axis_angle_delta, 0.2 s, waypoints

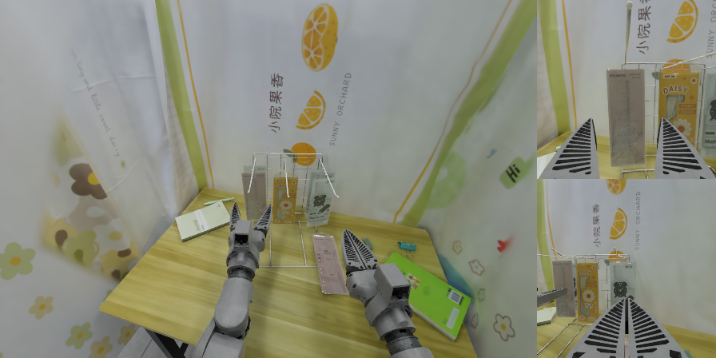R 449 -190 201, 99 11 0, 11 -99 0, 0. L 584 79 181, 100 -6 0, -6 -100 0, 105. Base. Camera 50 28 673, 82 0 -58, 0 -100 0

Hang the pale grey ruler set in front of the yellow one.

right position: 0.0 0.0 0.0; rotation: -0.23 -0.49 0.84 0.1
left position: 1.6 -0.4 -0.2; rotation: -0.09 0.91 -0.41 0.2; gripper: 10.6
base: 0.0 0.0 0.0
